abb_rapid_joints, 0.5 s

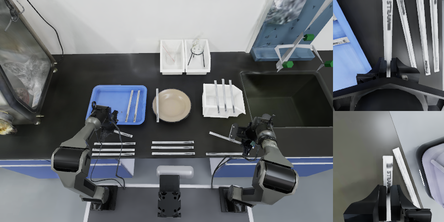R joints -16 89 -49 0 55 -86, 243 -368 73, 2 -1 -100, -94 35 -3, 4. L joints -4 97 -60 5 55 -80, 309 291 71, 7 8 -99, -95 30 -4, 5. Camera -82 -7 970, 49 2 -87, 1 -100 -1
T_ROB_R: MoveAbsJ [-16.2,88.5,-49.2,0.0,55.2,-85.5], vmax, fine, tool0;
T_ROB_R: g_MoveTo 4.5;
T_ROB_L: MoveAbsJ [-4.0,97.5,-59.6,5.1,54.7,-80.0], vmax, fine, tool0;
T_ROB_L: g_MoveTo 5.2;

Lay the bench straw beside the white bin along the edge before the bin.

T_ROB_R: MoveAbsJ [-16.1,94.7,-44.9,0.4,45.9,-102.9], vmax, fine, tool0;
T_ROB_R: g_MoveTo 0.0;
T_ROB_L: MoveAbsJ [-4.2,100.9,-53.7,5.8,49.3,-95.6], vmax, fine, tool0;
T_ROB_L: g_MoveTo 0.0;
